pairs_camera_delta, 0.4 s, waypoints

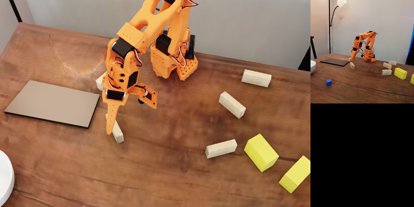R -87 16 755, -18 66 72, 5 -73 68, 70. Camera 700, 0 -54 -84

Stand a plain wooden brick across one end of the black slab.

position x=+1 y=-5 z=+3 rotation rx=+1.3 ry=-20.6 rz=-14.6 grip=+1
